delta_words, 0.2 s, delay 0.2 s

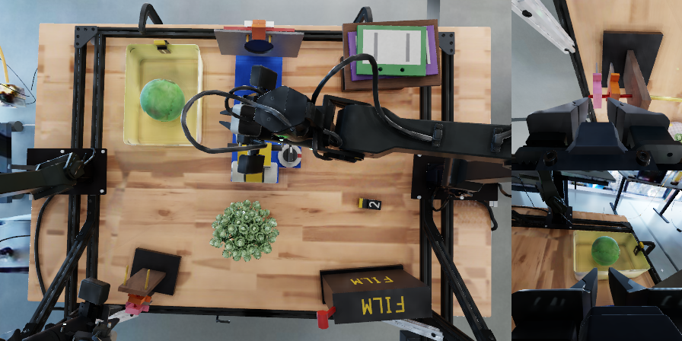R -64 517 116, -82 52 23, 15 -18 97, 11. L -310 595 -290, 27 96 -10, 18 5 98, 19. Camera 737, -2 100 3, 100 2 0

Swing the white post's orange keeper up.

R right 28 down 1 away 47 tipnear 3 cw 3 close 9 L right 0 close 1
